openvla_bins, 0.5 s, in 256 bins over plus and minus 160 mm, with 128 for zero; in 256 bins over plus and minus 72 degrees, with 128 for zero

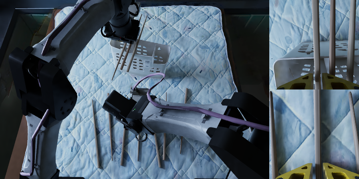R 16 100 713, 3 10 99, 100 3 -3, 11. L -29 -164 676, 9 18 98, 96 24 -13, 10. Camera 698, -2 -44 -90

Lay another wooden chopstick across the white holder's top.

128 125 123 129 126 129 0 127 126 125 129 128 128 30
